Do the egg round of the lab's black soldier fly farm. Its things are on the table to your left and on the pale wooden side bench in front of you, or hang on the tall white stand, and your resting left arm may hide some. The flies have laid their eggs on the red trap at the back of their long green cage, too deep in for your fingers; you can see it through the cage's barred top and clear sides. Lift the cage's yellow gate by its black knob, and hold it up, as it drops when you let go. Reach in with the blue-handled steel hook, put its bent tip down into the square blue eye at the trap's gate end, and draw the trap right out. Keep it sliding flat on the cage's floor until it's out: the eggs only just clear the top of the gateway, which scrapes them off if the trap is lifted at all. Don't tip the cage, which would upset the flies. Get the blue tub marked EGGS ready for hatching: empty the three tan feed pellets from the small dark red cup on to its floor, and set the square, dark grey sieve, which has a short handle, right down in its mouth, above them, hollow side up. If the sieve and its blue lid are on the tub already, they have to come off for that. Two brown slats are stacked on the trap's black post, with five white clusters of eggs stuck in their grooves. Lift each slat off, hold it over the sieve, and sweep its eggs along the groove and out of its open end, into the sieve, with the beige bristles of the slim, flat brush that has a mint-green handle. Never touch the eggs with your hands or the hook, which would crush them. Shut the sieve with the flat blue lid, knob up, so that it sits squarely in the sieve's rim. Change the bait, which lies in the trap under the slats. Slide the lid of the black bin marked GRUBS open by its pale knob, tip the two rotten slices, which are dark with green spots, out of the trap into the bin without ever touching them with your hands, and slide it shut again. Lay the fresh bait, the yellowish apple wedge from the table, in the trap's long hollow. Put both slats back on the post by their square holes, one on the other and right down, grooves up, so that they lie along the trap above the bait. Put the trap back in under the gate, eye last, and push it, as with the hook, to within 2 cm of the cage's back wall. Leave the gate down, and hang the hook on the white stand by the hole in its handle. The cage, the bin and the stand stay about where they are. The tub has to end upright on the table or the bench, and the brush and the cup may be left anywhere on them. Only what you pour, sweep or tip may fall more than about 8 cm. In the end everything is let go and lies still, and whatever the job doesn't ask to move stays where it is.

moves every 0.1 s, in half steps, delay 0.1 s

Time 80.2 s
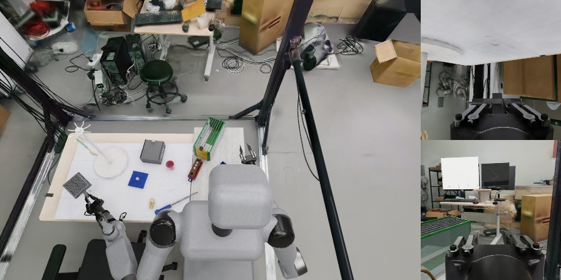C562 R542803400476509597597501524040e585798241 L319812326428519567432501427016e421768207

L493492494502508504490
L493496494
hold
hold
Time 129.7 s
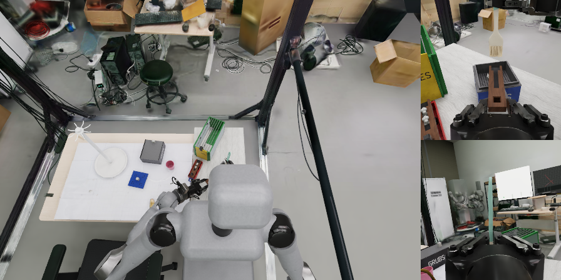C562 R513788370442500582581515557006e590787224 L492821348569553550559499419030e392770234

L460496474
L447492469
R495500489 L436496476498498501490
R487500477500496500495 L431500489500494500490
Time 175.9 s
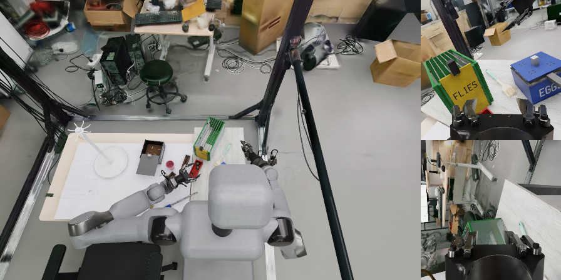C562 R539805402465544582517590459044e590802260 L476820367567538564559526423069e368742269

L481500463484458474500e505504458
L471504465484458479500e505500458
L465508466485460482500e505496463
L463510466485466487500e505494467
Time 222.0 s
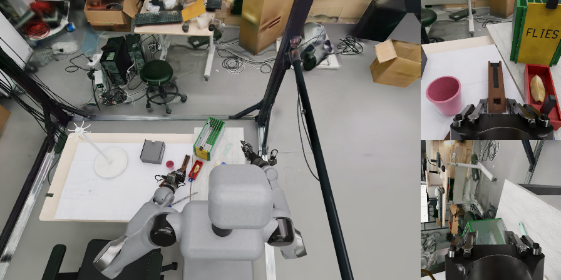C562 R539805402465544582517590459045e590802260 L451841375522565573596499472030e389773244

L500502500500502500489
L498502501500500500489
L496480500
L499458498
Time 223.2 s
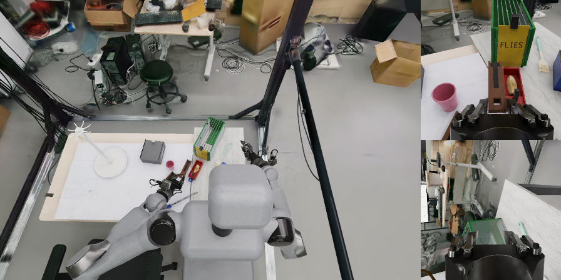C562 R539805402465544582517590459045e590802260 L453823358531565569591499460030e377746239

L504496500
L504496500
L504496500
L504498500
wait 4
L511498506
L523498512502502499490
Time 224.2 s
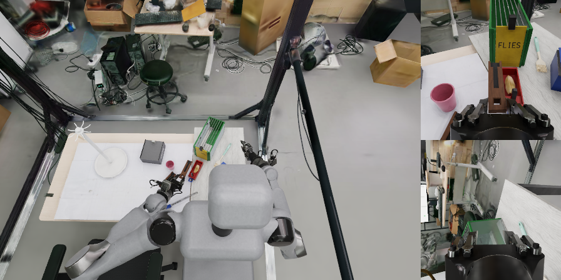C562 R539805402465544582517590459045e590802260 L454822358532565569591499459030e377746240

L541500519
L547502521502502499490
L541500517e495532542
L533502514500502500490e497526537
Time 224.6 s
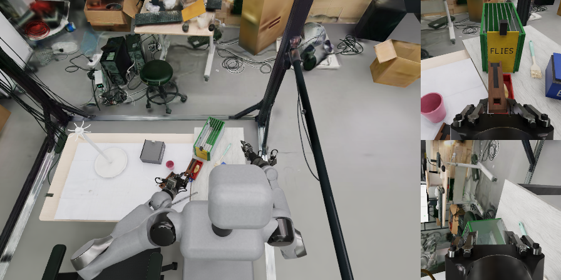C562 R539805402465544582517590459045e590802260 L462822362533563570591499458030e377753246

L527504512
L523504512
L512504508
L504506505e492494521
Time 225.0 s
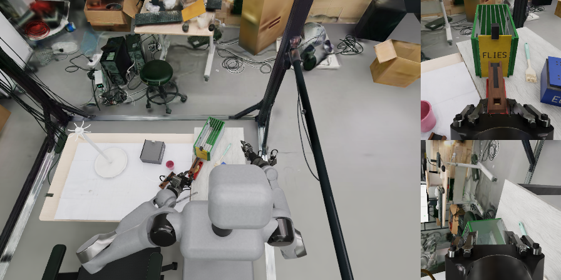C562 R539805402465544582517590459045e590802260 L467822364534564569590499457030e377758251

L502510504e488490523
L501512502
L500512500
L498512501
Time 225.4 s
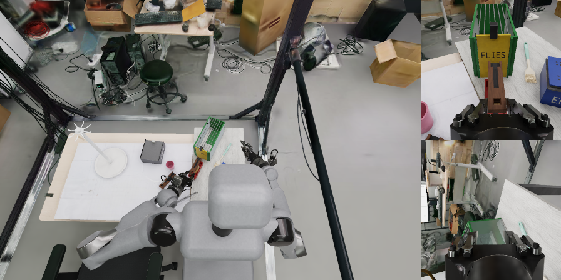C562 R539805402465544582517590459045e590802260 L467824364534564569590499457030e376757254

L498514501e493494510
L498514501e492490512
L496514500
L495516498
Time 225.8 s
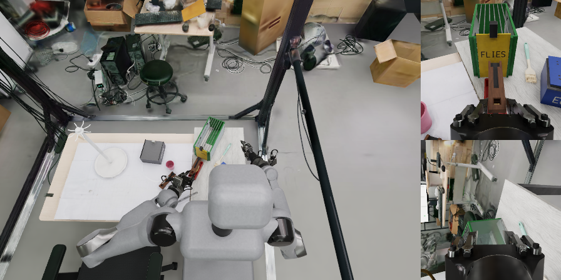C562 R539805402465544582517590459045e590802260 L468825365534563570590499457030e375757255

L494516496
L494514496
L499506498
L499504498
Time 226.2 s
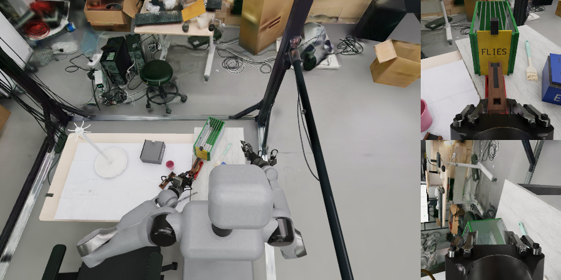C562 R539805402465544583517590459045e590802260 L467827364533564569590499457030e375757255

L499504498
L497504499
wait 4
L500506500
L500512500
L500526500
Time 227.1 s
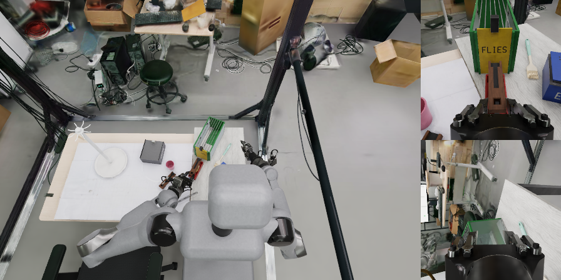C562 R539805402465544582517590459045e590802260 L467828364533564569590499457030e376758255

L501532502
L501536502
L501532502
L501522502e502506504
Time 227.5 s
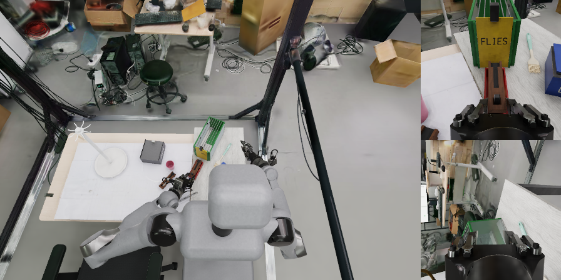C562 R539805402465544582517590459045e590802260 L467835364533564569590499457030e377761254

L501512502
L498506501502502499514
L497506499500502500508
L497504497501500502505
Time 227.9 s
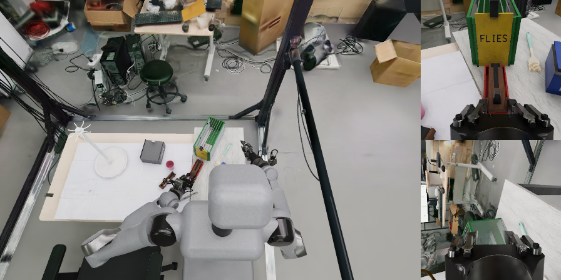C562 R539805402465544582517590459045e590802260 L467836364534563569590499457037e377761255

hold
hold
hold
L501486502
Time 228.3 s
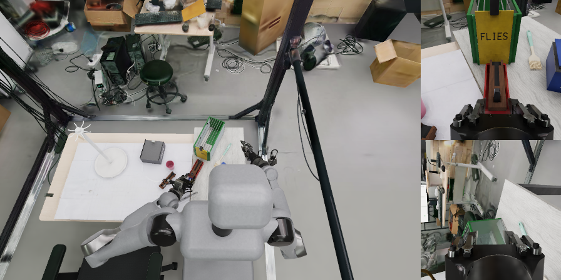C562 R539805402465544582517590459045e590802260 L467836364534563570590500457037e377760255

L501474502
L500450500
L500430500
L503436501
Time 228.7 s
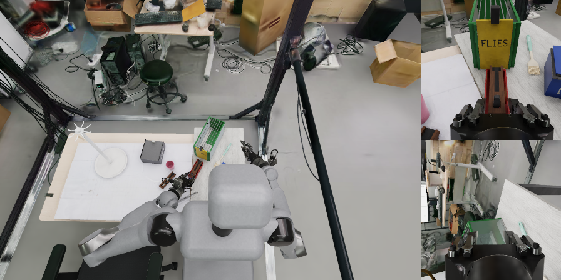C562 R539805402465544582517590459045e590802260 L467828364534564570590499457037e375757256

L503454501
L499482498
L498492501
hold
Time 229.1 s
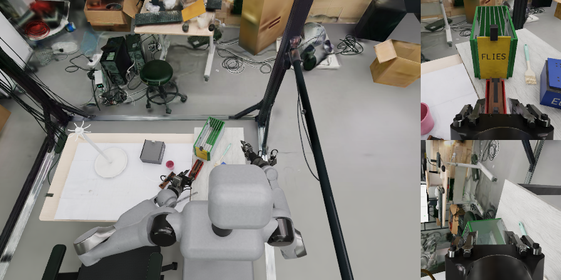C562 R539805402465544582517590459045e590802260 L467823364534563570590499457037e374754257

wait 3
Le501500497
L500498504501502497500e503502492
L497496512502504495500e507506481
L489498518504504494500e511508471
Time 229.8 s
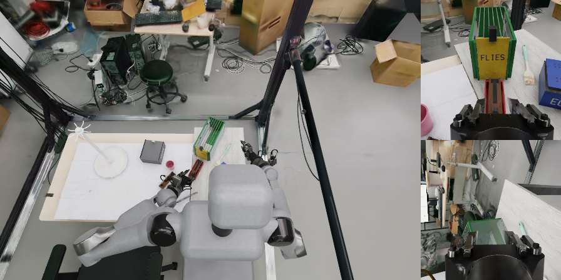C562 R539805402465544582517590459045e590802260 L467822365537562569589498455037e374754255

L478498519506504495500e514506463
L466500517506506495500e516504453
L454504514505506496500e520502447
L438508508504506498500e522498442
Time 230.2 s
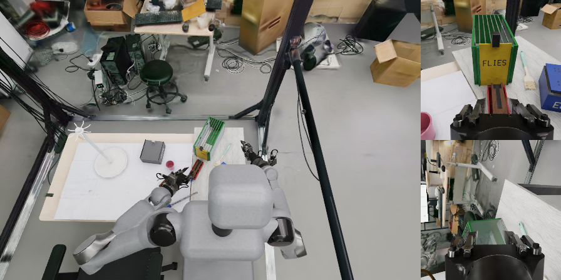C562 R539805402465544582517590459045e590802260 L463821368544557569586496449037e377754246

L424510497503508501500e524492436
L409516484500508504500e525486434
L397520472497506508500e528482435
L391522459493506510500e528476437
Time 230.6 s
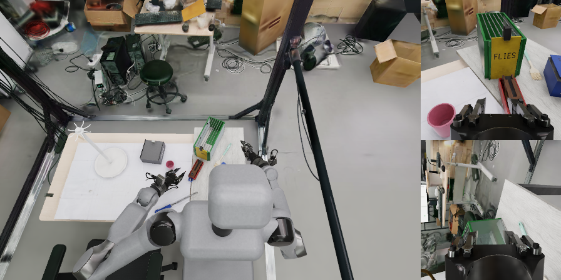C562 R539805402465544582517590459045e590802260 L448823364548558566582497442037e382752235

L387522448492506510500e527472439
L385520440491506513500e525470445
L391518433488504512500e525468449
L402514434488504512500e522470457
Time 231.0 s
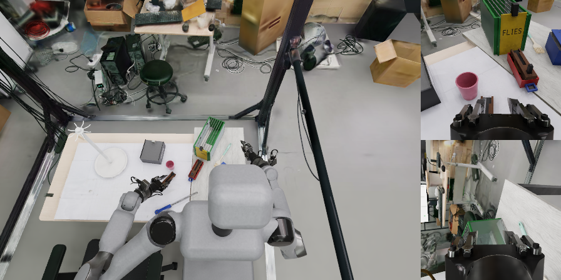C562 R539805402465544582517590459045e590802260 L428826352548565558578499437037e386747224

L418510440488502512500e518474468
L437506454491500509500e515480476
L460504470494500505500e509488485
L479502488e504496494
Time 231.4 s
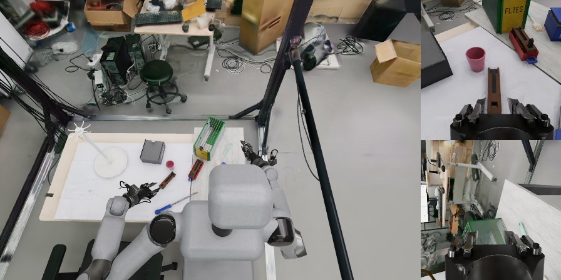C562 R539805402465544582517590459045e590802260 L417827343545572553577499436037e389743219

L491502495
L497502497
L497502497
L497502497
L497502497
L497502499
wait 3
L503510503500500500511
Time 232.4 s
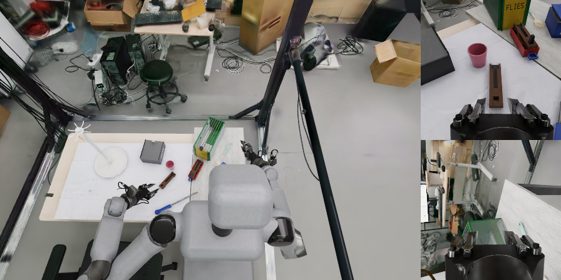C562 R539805402465544582517590459045e590802260 L416827342544572553577499436037e390743218

L505518506500500500511
L512530512500500500508
L515538518
L518540516
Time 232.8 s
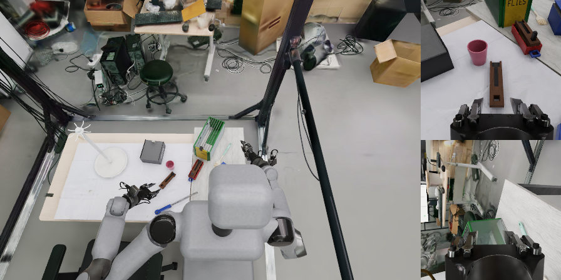C562 R539805402465544582517590459045e590802260 L417833344544573553577499437047e388745221

L516540517
L514534516
L513528514
L509520511
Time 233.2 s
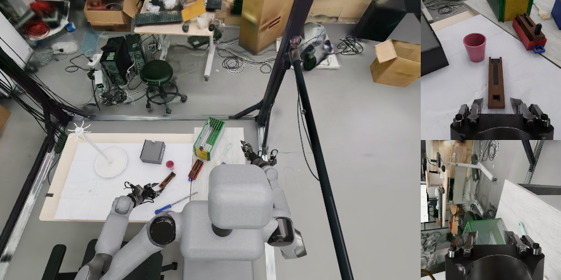C562 R539805402465544582517590459045e590802260 L419840347544573553577499437047e386748225

L509514509
L503506507502502499471
L502502504502502499471
L501500502500500500479
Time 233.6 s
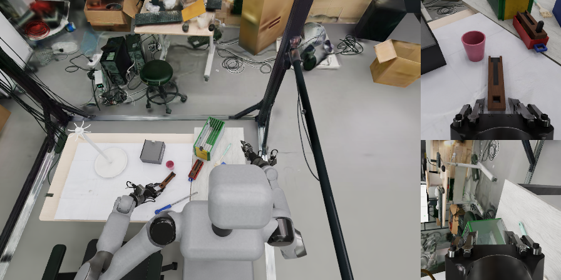C562 R539805402465544582517590459045e590802260 L420842348545572553577499436030e385749226

L503500501500500500489
L503500501500500500489
L503500501500500500489
L502480499
L502462499
L501426502
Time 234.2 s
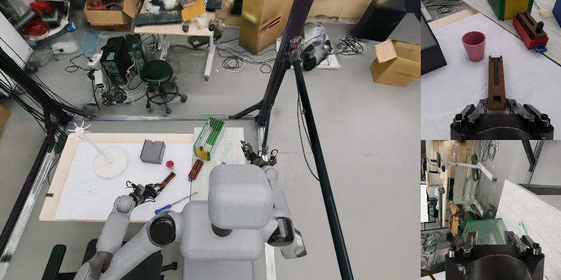C562 R539805402465544582517590459045e590802260 L420839348544572553577499436030e386748225

L501402502
L500412504
L502436504
L502468499
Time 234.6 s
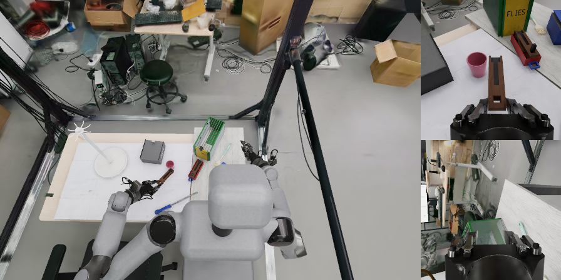C562 R539805402465544583517590459045e590802260 L420823348544572553577499436030e387744222

L503488501
L502498499
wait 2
L506498504e499500503
L517498514503498497490e494504507
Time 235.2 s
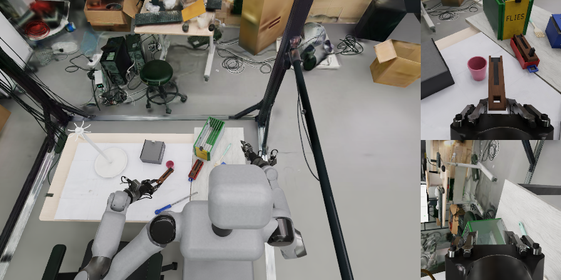C562 R539805402465544582517590459045e590802260 L421822348544572553577499436030e387744222

L535496528505496496490e490506516
L552496538506494495490e485510524
L565496543506492495490e481510531
L575496539505490496490e478512534
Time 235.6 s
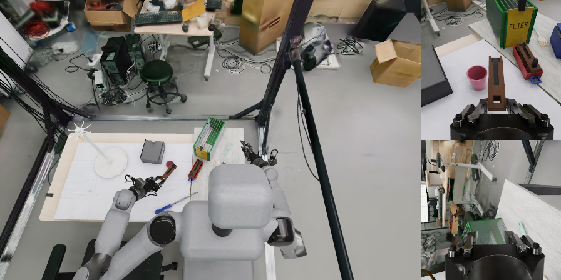C562 R539805402465544582517590459045e590802260 L428822355543569559581499442030e385745226

L578496533503490497490e478512539
L579496524503490497490e479510540
L574500513499490498490e477508541
L567502503496492500490e479506540
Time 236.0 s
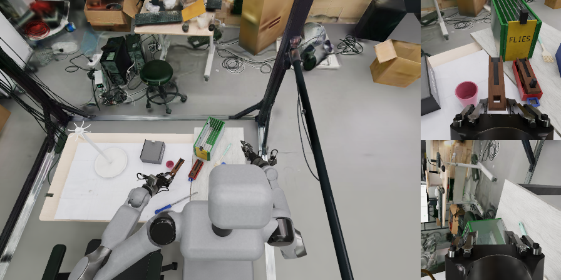C562 R539805402465544582517590459045e590802260 L442822361538568563587499450030e381747233

L559502495496494500490e481504540
L548502489496494502490e484502533
L537504485495496504490e486500528
L527502488497498503490e490500522
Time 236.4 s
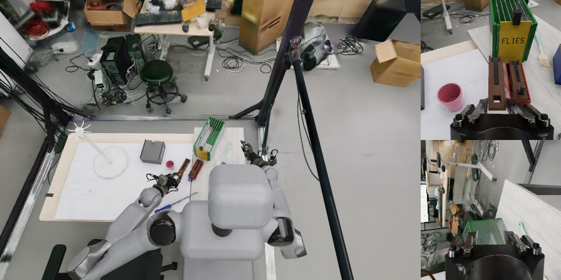C562 R539805402465544582517590459045e590802260 L450823359533571563589499455030e378748239

L516500493e493500514
L509500496e496500506
L503498501
hold
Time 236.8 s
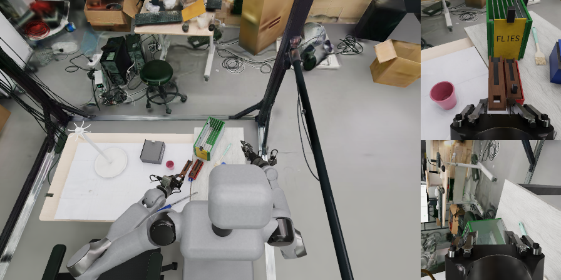C562 R539805402465544582517590459045e590802260 L452824358532571562589499455030e377748241

L501496502
L501496502
hold
hold
hold
